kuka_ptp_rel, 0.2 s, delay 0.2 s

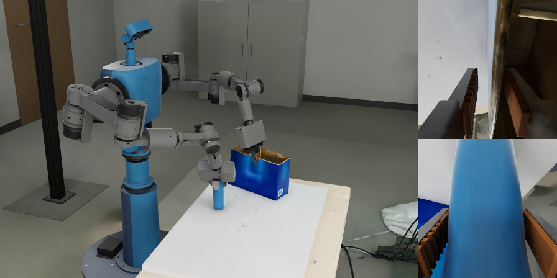R joints -13 70 -68 -63 -60 -66, 405 -85 108, -13 63 -77, -98 -20 0, 48. L joints -1 96 -39 96 -75 -25, 512 88 157, 29 -11 -95, 37 93 0, 19. Camera 943 -1677 908, -32 88 -34, 94 34 0

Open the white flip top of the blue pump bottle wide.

R: GRIP(37.0)
L: PTP_REL {A1 -1.13, A2 -0.43, A3 -0.70, A4 -0.73, A5 -0.77, A6 -0.18}
L: GRIP(29.7)
